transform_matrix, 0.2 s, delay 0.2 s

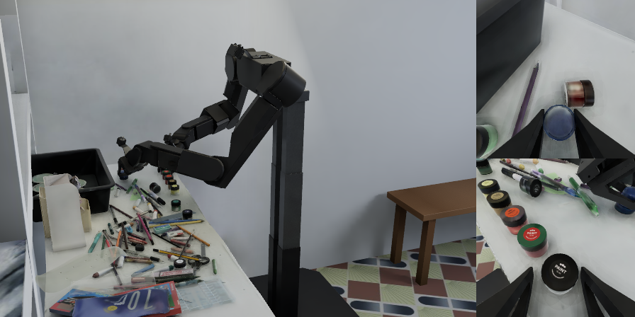R 453 -159 16, 55 67 -50, 77 -64 -1, 52. L 619 -144 33, 41 -60 -69, -82 -57 1, 32. Base. Camera 837 1852 806, -30 -89 -34, -95 32 0
right matrix: 0.326 0.767 0.553 0.453 0.382 -0.642 0.665 -0.159 0.865 -0.006 -0.502 0.016; gripper: 0.052
left matrix: 0.399 -0.819 0.412 0.619 -0.563 -0.573 -0.595 -0.144 0.724 0.006 -0.690 0.033; gripper: 0.032
base: 0.000 0.000 0.000

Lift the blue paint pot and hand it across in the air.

right matrix: 0.327 0.767 0.552 0.453 0.381 -0.642 0.665 -0.159 0.865 -0.007 -0.502 0.016; gripper: 0.054
left matrix: 0.465 -0.808 0.361 0.611 -0.498 -0.576 -0.648 -0.143 0.732 0.122 -0.671 0.092; gripper: 0.021
base: 0.000 0.000 0.001
